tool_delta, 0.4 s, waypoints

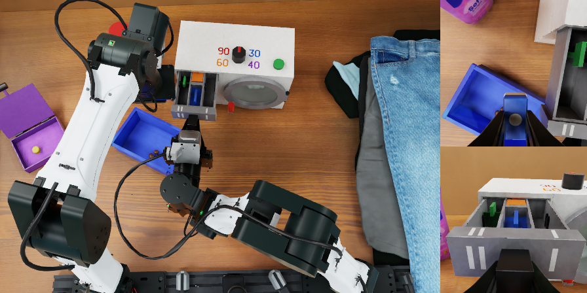R -60 755 313, 9 1 100, 100 -1 -9, 20. L -137 698 361, -2 96 28, 100 1 4, 16. Camera 894, 0 95 33, 100 0 0

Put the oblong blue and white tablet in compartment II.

R500500500500500500480 L505534499498501508496
